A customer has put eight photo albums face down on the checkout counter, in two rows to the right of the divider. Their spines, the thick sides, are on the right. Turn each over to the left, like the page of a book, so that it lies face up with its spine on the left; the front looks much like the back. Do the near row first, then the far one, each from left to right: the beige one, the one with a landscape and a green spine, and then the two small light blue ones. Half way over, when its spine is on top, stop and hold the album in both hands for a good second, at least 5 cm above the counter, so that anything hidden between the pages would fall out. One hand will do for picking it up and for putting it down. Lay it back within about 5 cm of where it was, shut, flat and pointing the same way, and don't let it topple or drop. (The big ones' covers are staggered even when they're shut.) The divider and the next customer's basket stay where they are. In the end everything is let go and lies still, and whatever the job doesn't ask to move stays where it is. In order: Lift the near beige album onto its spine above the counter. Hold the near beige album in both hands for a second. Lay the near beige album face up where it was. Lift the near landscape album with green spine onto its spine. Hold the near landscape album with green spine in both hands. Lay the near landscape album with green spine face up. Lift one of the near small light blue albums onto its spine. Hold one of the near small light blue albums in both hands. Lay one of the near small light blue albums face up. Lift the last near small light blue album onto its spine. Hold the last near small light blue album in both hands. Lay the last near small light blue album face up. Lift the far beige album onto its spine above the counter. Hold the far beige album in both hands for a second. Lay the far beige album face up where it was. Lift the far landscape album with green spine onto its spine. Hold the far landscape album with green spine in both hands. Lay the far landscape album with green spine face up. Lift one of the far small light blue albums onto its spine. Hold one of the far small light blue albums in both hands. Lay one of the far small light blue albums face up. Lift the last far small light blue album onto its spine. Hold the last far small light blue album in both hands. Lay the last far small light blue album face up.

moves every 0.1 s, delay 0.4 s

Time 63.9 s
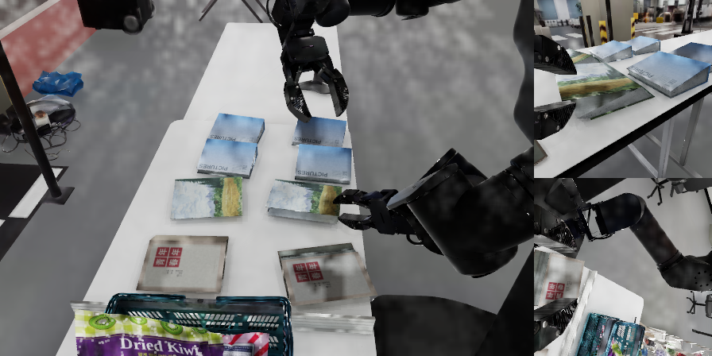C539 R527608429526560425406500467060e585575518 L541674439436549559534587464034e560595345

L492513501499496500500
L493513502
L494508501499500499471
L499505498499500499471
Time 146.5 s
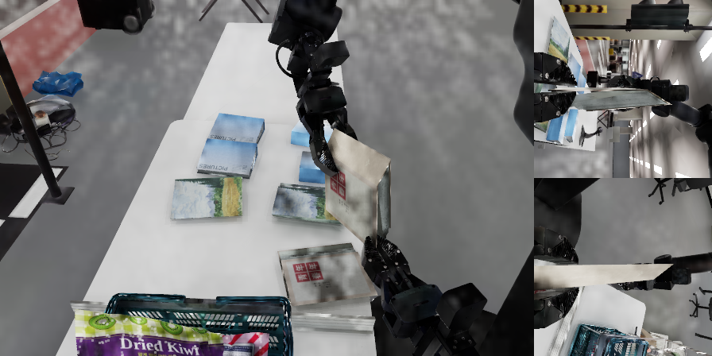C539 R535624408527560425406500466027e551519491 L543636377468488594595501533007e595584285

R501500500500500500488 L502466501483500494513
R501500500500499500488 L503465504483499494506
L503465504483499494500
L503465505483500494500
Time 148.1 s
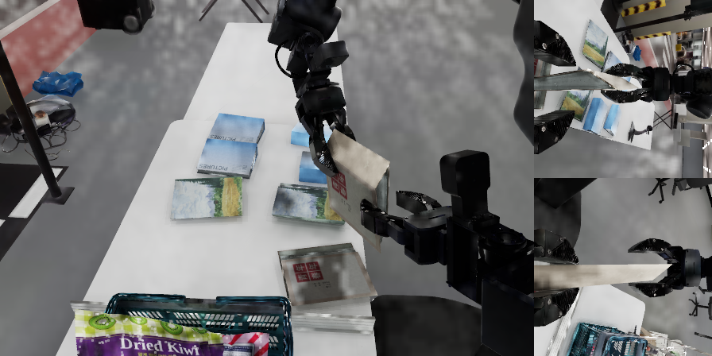C539 R534624408527560425406500467025e551519491 L545620385470537588595500532058e602549269

L496505500499499499461
L498505500499499499479
R498499499 L500504500499500499488
R499498499 L501503499500500499488
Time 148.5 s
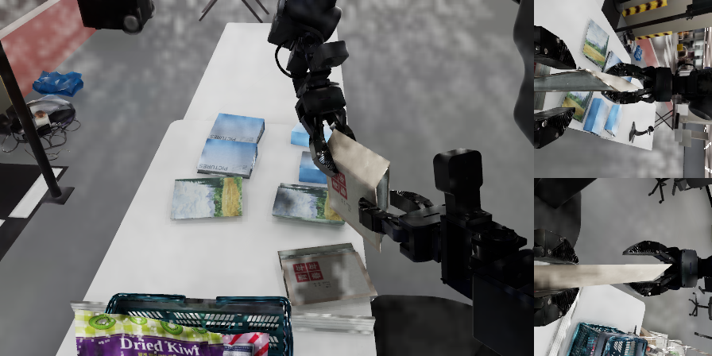C539 R534624408527560425406500466025e551519491 L544621386470537588595500532041e601550270

R500498499 L502503499500500499488
L502503500
L502504500
L502503500
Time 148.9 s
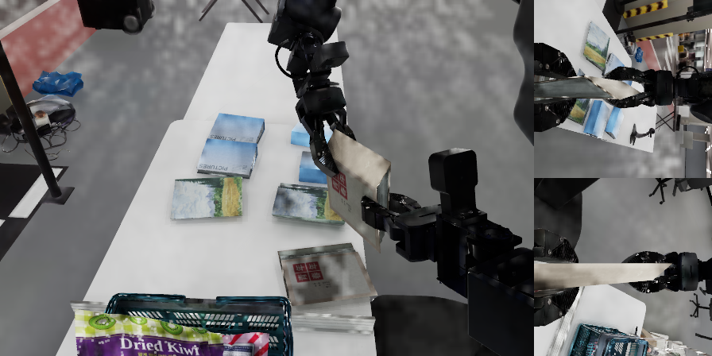C539 R534625409527561425406500466024e551519491 L543621386469538587594501533024e601551270

L502503500
L502503499
L502503499
L502503500
L502503500
L502503499
L502503499
L502503500
L502503500
L502503499
L502503499
L502503500
L502503500
L502503499
L502503499
L502503500
L502503500
R500499499499500500538 L502503499
R500499499499500500538 L502503499
R500501501500500500531 L502503499
R501503503501500500513
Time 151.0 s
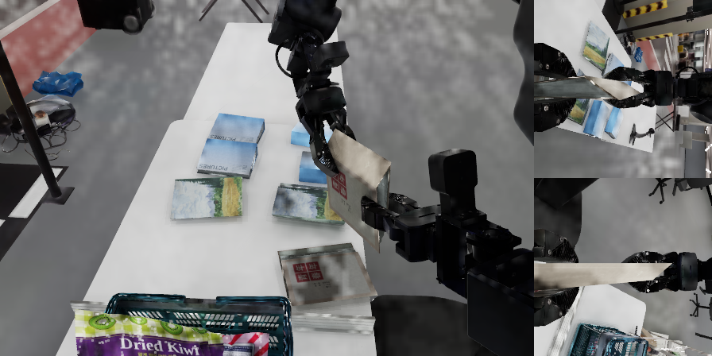C539 R534625409527561425406500466024e551519491 L543621386469538587594501533024e601551270

R501503503
R501502502
R501501502
hold
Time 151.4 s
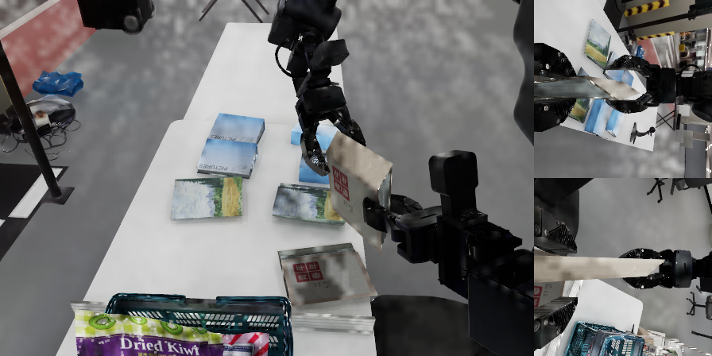C539 R534624408526560424406499467060e551519491 L544622386470538587595500533023e601551270

R496490514
R491478527
R485472534 L491503502502495497490
R484471534 L483505505505491494490
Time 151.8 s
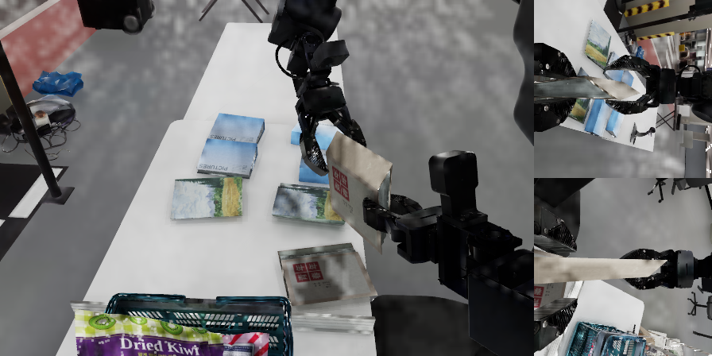C539 R534624408526560424406499467060e552519492 L543622386470538587594500533023e601551270

R483472534 L474509510510486490490
R483471534 L466512512513482487490
R490483521 L462515511513480486490
R498496508 L456517506511479486490
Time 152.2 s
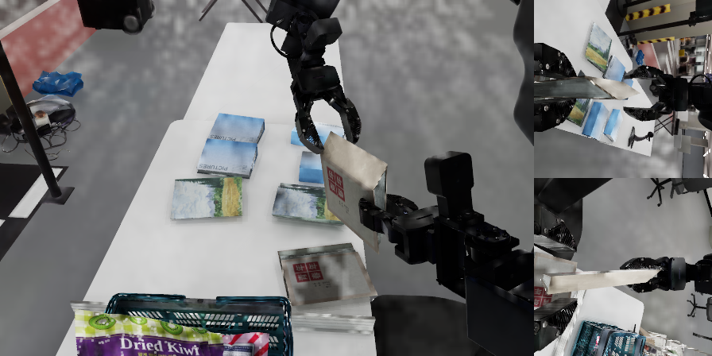C539 R532616419528560425406501466060e556515497 L541623387467537587593496537023e600553271

L463514513513481486490
Re502502504 L462512514513481486490
Re502502504 L463513513513481486490
L462512513513481487490
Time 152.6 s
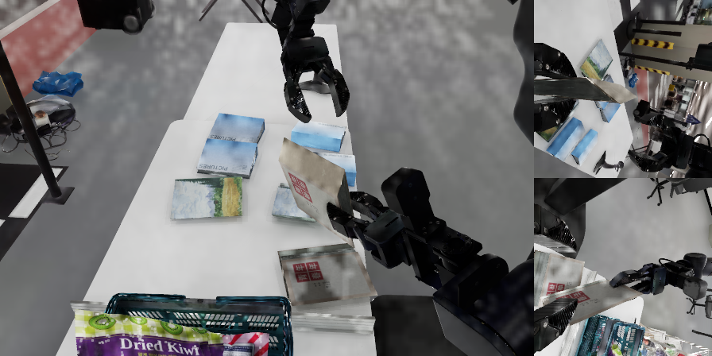C539 R527608429526560425406500467061e561511502 L527627391450530581577472557023e594565275

L462512514514481487490e481530529
L462512514514480487490e481528532
L462511514513481487490
L462511514513481487490
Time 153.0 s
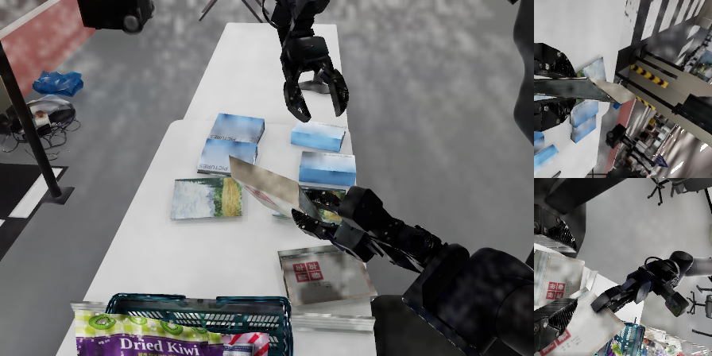C539 R527608429526560425406500467061e562512503 L509634397433528568546443568023e587581285

L460510513513480487490
L461511514513480487490
L461511513513480487490
L460511512514480487490
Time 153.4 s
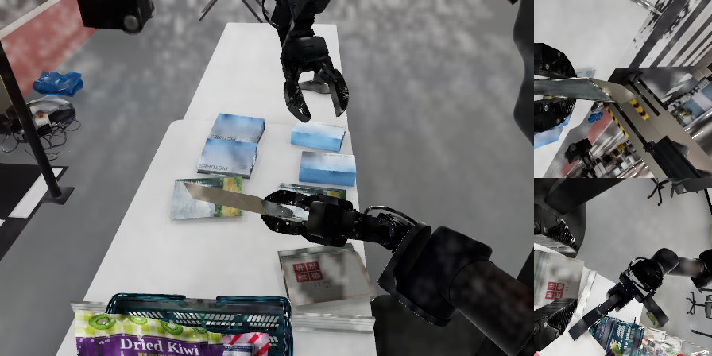C539 R527607429526560424406499467061e562512503 L493639402421532552512424564023e581593300

L460510512514480487490
L460510511513480487490
L461514511512481488490e481500555
L462519510512482489490e480495555
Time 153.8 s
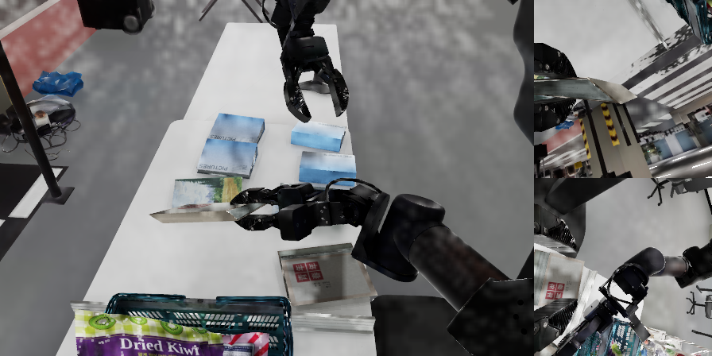C539 R527607429526560425406499467061e562512503 L478645407416541535479414547023e576602319

L474523506507488493490
L484525502503494497490
L494532498
L498531499
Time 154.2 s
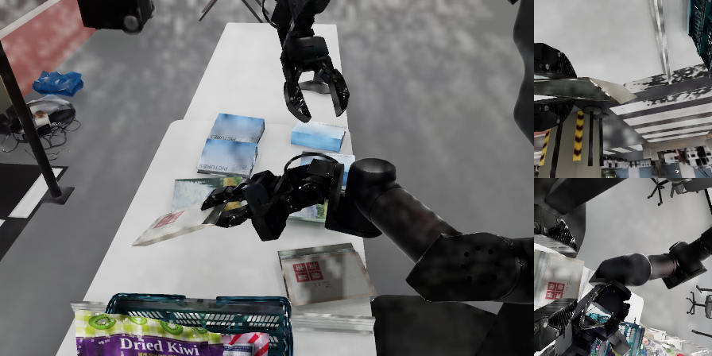C539 R527607429526560425406500467061e562512503 L464653412417552521452415521023e572604338

L501525500500500500514
L501517501500500500513e496497505
L504517501500500500522e495497504
L504517500499501501516
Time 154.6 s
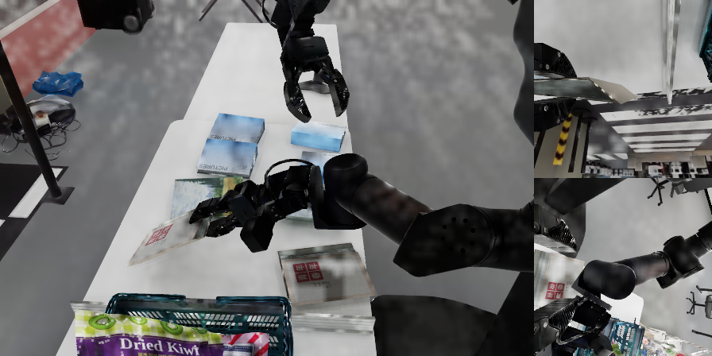C539 R527607429526560425406500467061e562512503 L460663413418554518449416516023e570603348

L504522500500501500522
L504524502500500500516
L502524500500500500517
L501522501500501500511
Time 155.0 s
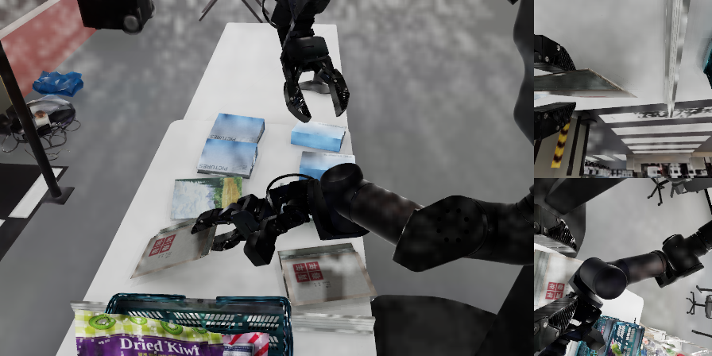C539 R527607429526560425406500467061e562512503 L461671412417554517449416516040e570603351

L499511499498500493509
L499503499496500486505
L505505498498498482500
L507505498499498483500
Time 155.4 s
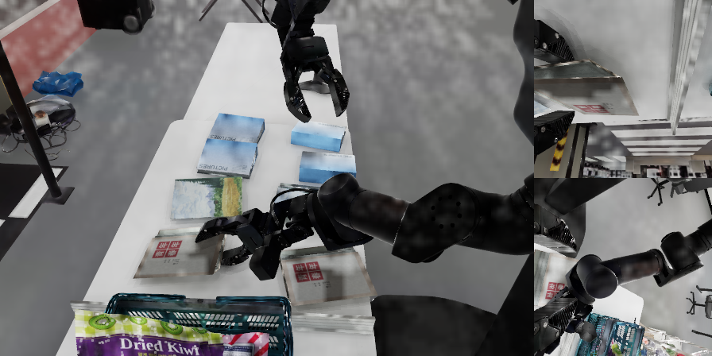C539 R527607429526560425406500467061e562512503 L464682413418554518447416513063e568601355

L512503497500499490500
L517501497500500497500
L521501498
L522501501
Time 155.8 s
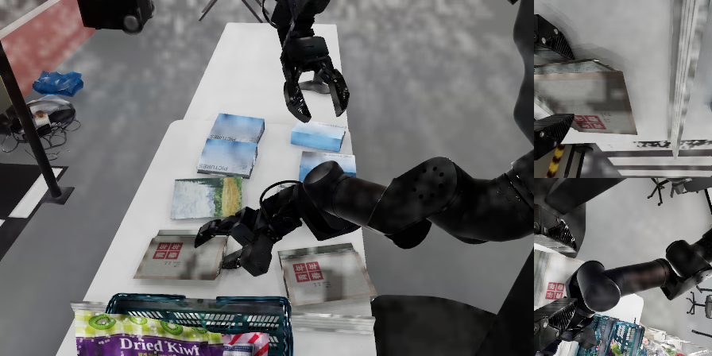C539 R527607429526560425406500467061e562512503 L465684412432572514429431516067e562596355

L513501502
L505501503
L502501502
L502501502
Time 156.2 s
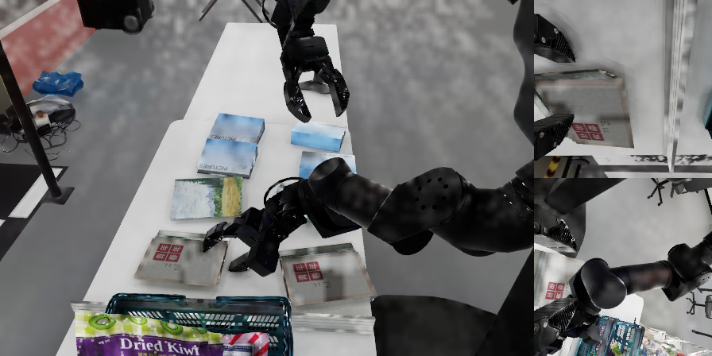C539 R527607429526560425406500467061e562512503 L472684409434574513428433515068e562597350

L502501502
L501501502
L501501502
hold
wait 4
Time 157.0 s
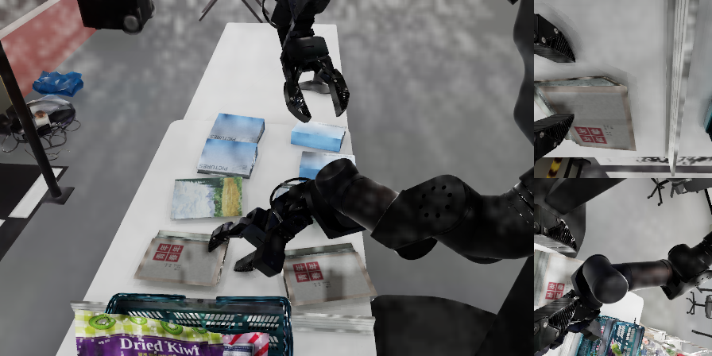C539 R527607429526560425406500467061e562512504 L473684410434574514428433516068e562597346

R491512503498519492476 L506479500496512502500
R482524505496538484476 L511458500492524504500
R484533510496545480481 L511442499491531508500
R486532508495544480493 L515438505492535510500
R486531507495544480500e517521524 L519439502492536511500
R486531507495544480500e516525523 L520439501491536512500
R485528504493543482500 L520439501491537513500
